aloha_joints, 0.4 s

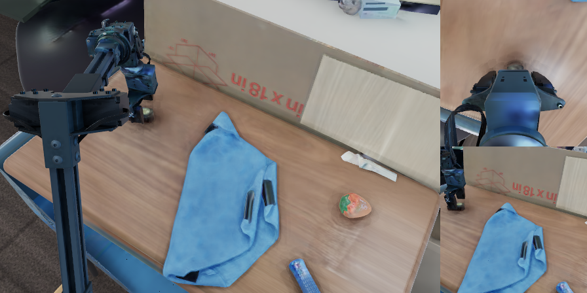R joints 36 38 -19 -1 70 100, 351 248 32, 1 0 -100, -90 -44 -1, 52. Camera 17 -163 572, 50 34 -80, 57 -82 0
[0.625, 0.668, -0.326, -0.018, 1.218, 1.749, 1.00]

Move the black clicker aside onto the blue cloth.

[0.626, 0.685, -0.293, -0.028, 1.165, 1.755, 1.00]
